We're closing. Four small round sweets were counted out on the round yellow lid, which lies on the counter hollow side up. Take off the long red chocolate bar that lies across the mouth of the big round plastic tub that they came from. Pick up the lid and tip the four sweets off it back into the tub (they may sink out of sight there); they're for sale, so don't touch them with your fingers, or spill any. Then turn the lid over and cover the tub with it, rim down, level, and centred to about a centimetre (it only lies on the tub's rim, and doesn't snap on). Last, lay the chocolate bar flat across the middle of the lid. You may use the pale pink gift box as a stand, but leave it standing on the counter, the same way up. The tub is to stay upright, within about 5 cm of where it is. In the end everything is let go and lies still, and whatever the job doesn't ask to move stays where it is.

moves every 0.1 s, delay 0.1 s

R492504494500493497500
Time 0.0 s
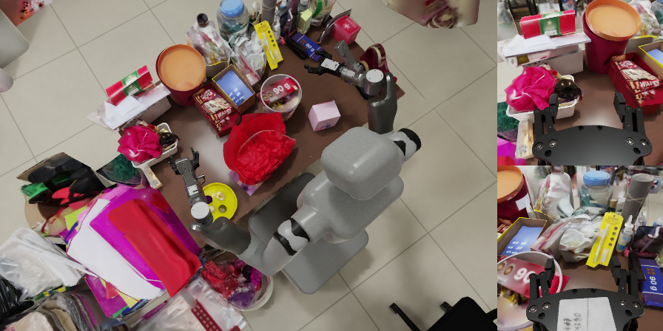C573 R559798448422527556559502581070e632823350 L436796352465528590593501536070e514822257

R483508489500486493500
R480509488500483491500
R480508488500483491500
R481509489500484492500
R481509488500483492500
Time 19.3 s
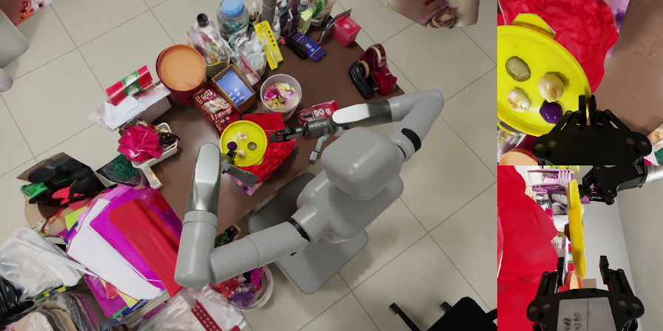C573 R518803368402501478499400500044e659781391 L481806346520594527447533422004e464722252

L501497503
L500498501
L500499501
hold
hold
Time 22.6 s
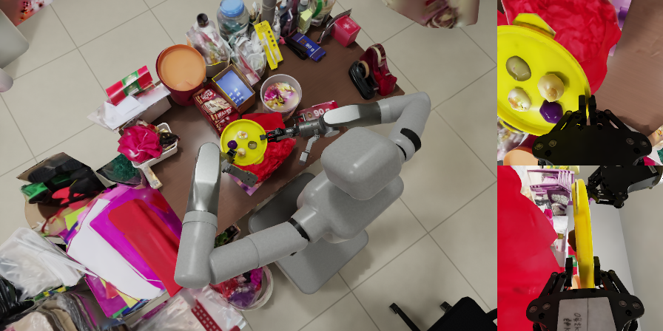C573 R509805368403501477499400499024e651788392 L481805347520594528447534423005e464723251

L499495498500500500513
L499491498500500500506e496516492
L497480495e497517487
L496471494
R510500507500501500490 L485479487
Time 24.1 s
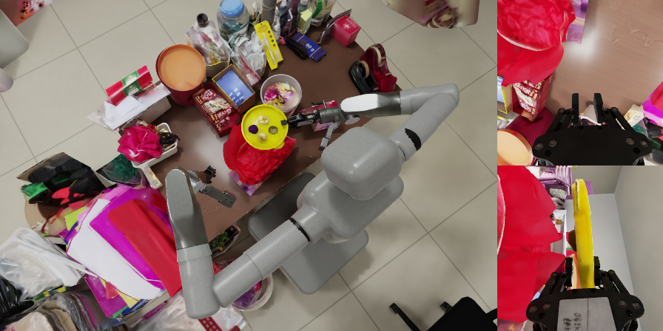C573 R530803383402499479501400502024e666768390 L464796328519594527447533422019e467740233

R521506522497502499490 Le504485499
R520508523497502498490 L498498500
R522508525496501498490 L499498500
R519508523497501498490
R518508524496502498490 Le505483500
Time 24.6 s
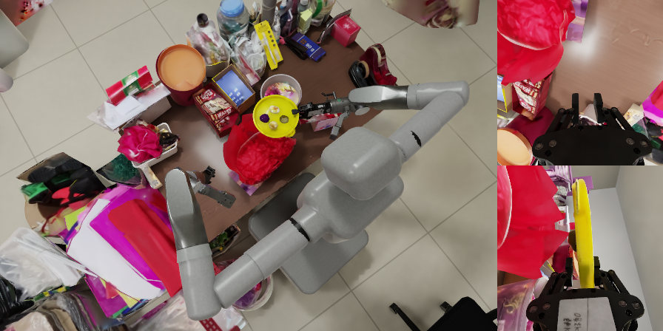C573 R541805394402499481499400508024e669762388 L463796328519594528447534422019e468737233

R521508527494502498490 Le506479501
R516507521496501498490 L497499498
R513507517494501498490
R513507518490501498490
R510508518488501497490 Le505485501
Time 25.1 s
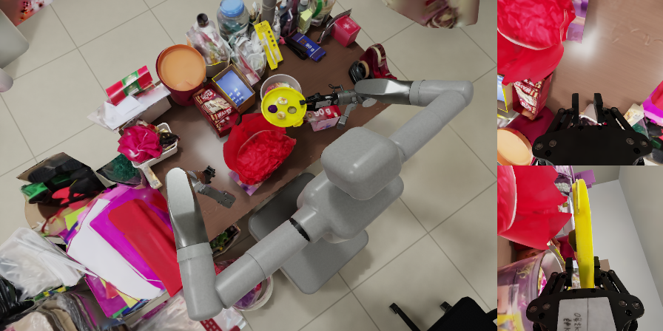C573 R550808406401499483497402521024e669760388 L464796328520594528447534423019e470732233

R507508513486500497490 Le505484501
R504506509485500498490
R502507508485500497490
R501506506484500497490
R501503506484500497490
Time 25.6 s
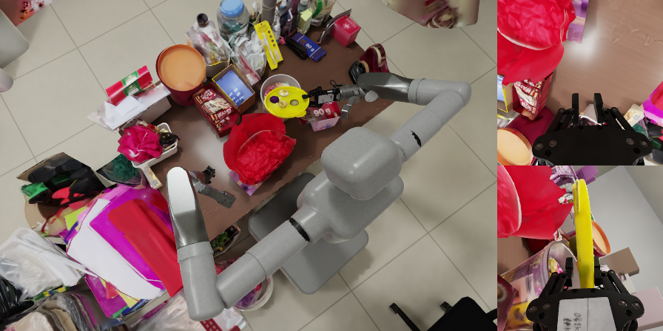C573 R552811411401500483493411545024e669762388 L463796328520594528447534423019e470730233

R500502504483500497490
R500501503482500497490
R500500501482499496490
R500499502482499497490
R500497503483499497490
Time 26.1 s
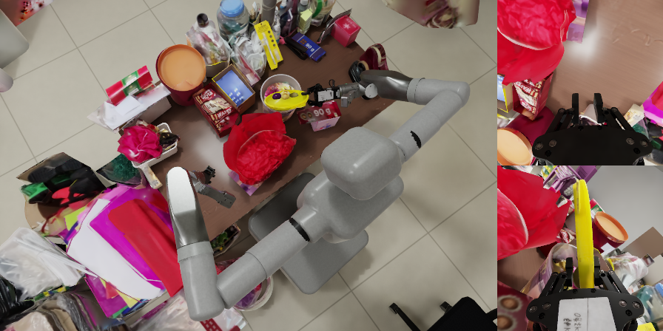C573 R552811413401500484488432572024e668763389 L463796328520594528447534423019e471729234

R499498503483499497490
R499498505483500497490
R499499505484500496490
R499498505484499497490
R499497507484499497490
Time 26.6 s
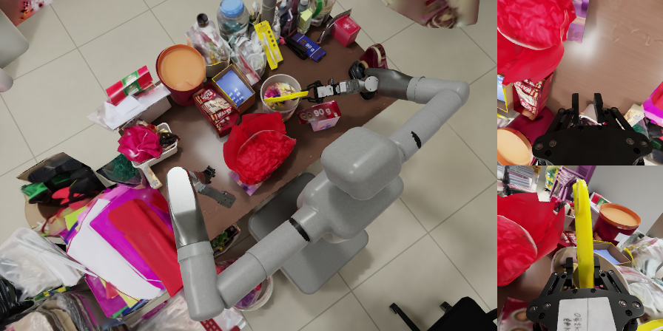C573 R551809416401499483485459590024e667763389 L463796328520594528447534423019e471729234

R499498508484500497490
R499497508484500497490
R498497508483499497490
R498496509483499497490e500507499
R498496509484500497490e500507499
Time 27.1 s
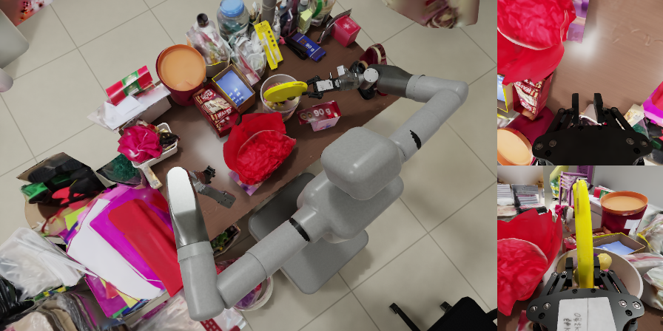C573 R551807421401500483483491598024e667763390 L463796328520594528447534423019e471729234

R499499507486500498490
R499500505488499498490
R500501503494500499490
R500499503495500499490
R499499504491500498490
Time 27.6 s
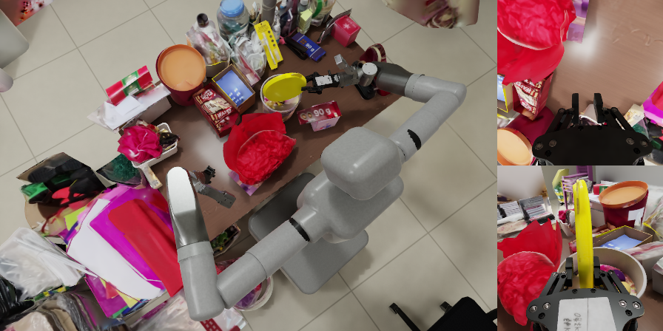C573 R550806424401499483483511598024e666765390 L463796328520594528447534423019e471729234

R499498505490500498490
R499498504491499499490
R499499502496499500490
hold
hold
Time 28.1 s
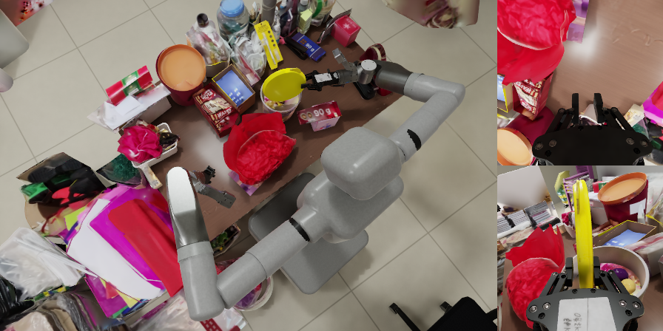C573 R550805426401499483483524596024e666766390 L463796328520594528447534423019e471729234

hold
R501502501492500498490
R502504502484500497490
R502505503482500497490
R502505503482500497490
R502505503482499496490
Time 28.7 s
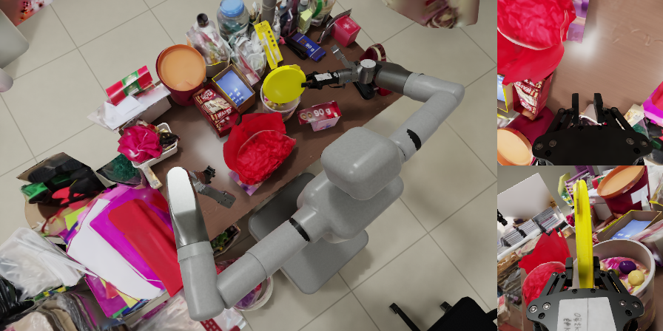C573 R551806427401499483485548586024e665767391 L463796328520594528447534423019e471729234

R502505503483499496490
R502505503483500497490
R502506502482500497490
R502507501482500496490
R502507502482500496490
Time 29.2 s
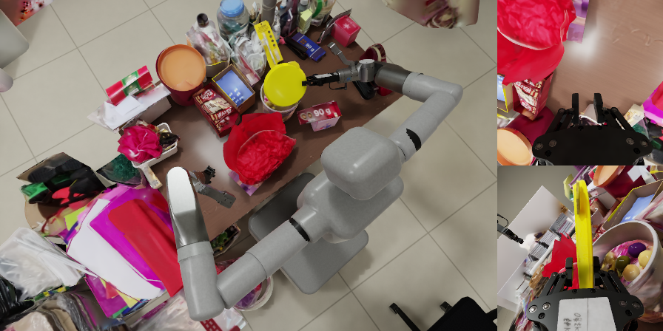C573 R552809429401500483489575566024e665768391 L463796328520594528447534423019e471729234

R502508502482500496490
R502509502482500497490
R502509501482500497490
R502510501482500496490
R502510501483500496490
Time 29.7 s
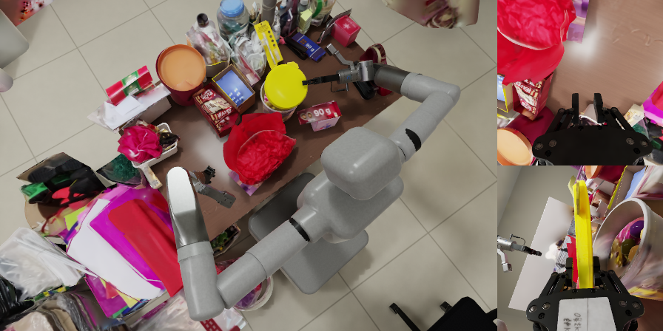C573 R553812430401500483494593537024e663770392 L463796328520594528447534423019e471729234

R502511500483500496490
R502511500484500496490
R502509500486500497490
R502507500488500497490
R502508499489500497490
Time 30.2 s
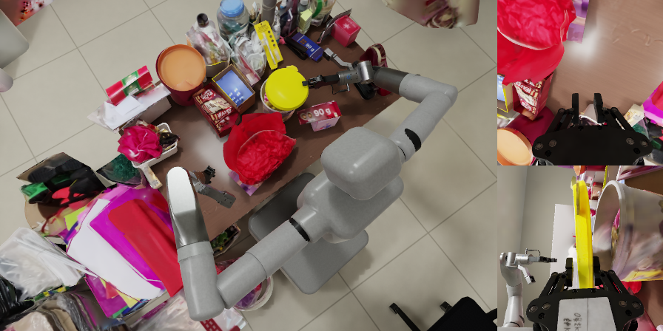C573 R553816430401501483499599512024e662771392 L463796328520594528447534423019e471729234

R502507500489500497490
R502508499488500497490
R501505500493500499490e500506497
R500503499e501505497
R500502499
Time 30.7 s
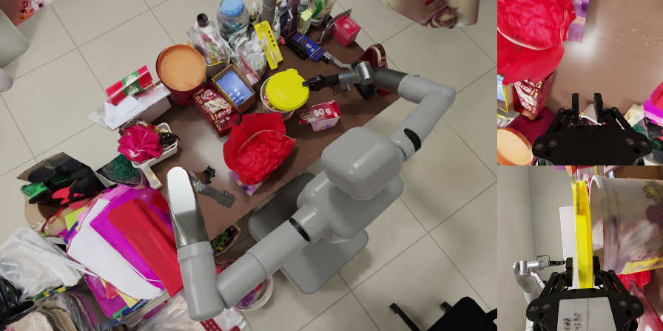C573 R554819430402502483503600496024e662773392 L463796328520594528447534423019e471729234

R501502499
R501502499
R501502499
R500501499
hold
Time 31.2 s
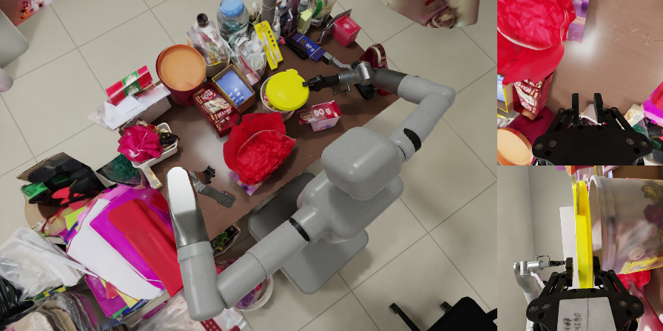C573 R554819430402502483503600496024e662774392 L463796328520594528447534423019e471729234

hold
R498505501
R496510503500501499490
R497512502
R499512501
R500507501500500500514
R501504500500500500511
